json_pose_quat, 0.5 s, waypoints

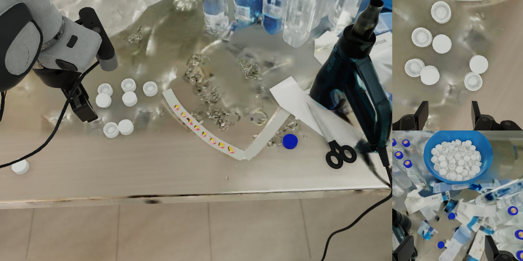R 354 -440 388, 47 -1 -88, 0 -100 1, 89. L 394 272 70, 1 0 -100, -91 -41 -1, 58. Camera -17 8 700, 47 7 -88, -3 -99 -10
{"right": {"position": [0.354, -0.440, 0.388], "rotation": [0.005, 0.970, 0.001, 0.245], "gripper": 0.089}, "left": {"position": [0.394, 0.272, 0.070], "rotation": [0.001, -0.840, 0.542, -0.004], "gripper": 0.058}}

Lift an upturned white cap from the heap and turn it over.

{"left": {"position": [0.459, 0.162, 0.046], "rotation": [0.002, -0.814, 0.581, 0.003]}}
